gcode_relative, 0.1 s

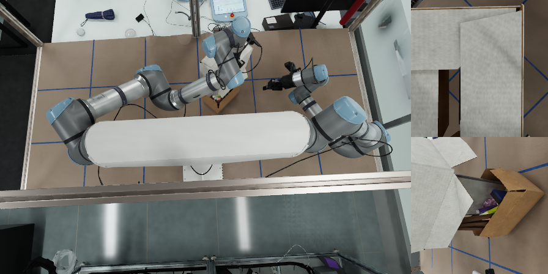R 372 -388 357, 6 76 -64, -5 -64 -77, 0. L 434 -172 540, 6 6 -100, -73 -68 -8, 63. Camera -189 -24 1645, 22 0 -98, -6 -100 -1

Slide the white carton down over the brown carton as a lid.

T1 G91 G1 X0.0 Y0.0 Z0.0 A0.0 B0.0 C0.0 S0.1
T2 G91 G1 X0.0 Y0.0 Z0.0 A0.0 B0.0 C0.0 S22.3
